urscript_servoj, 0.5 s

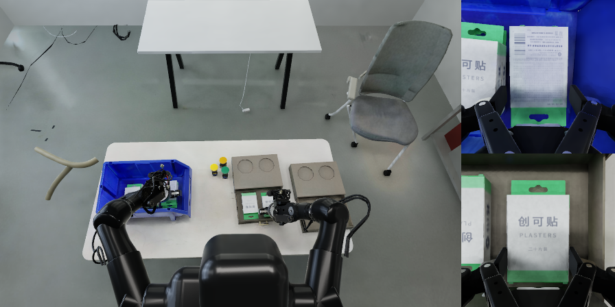R joints 85 -18 -45 81 -29 2 -22, 394 -207 19, 32 3 -95, 8 -100 0, 75. L joints -84 27 37 -63 24 -24 22, 450 282 63, 27 -1 -96, 8 -100 3, 80. Camera 1 8 1275, 49 -2 -87, -1 -100 1
servoj([1.4918, -0.3177, -0.7848, 1.4119, -0.4987, 0.0262, -0.3847]) # right
rq_move(39) # right
servoj([-1.4590, 0.4692, 0.6541, -1.0956, 0.4139, -0.4142, 0.3779]) # left
rq_move(24) # left

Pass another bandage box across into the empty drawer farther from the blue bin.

servoj([1.4881, -0.3176, -0.7855, 1.4133, -0.5007, 0.0218, -0.3847]) # right
rq_move(20) # right
servoj([-1.4341, 0.4520, 0.6539, -1.0654, 0.4210, -0.4088, 0.3613]) # left
rq_move(25) # left
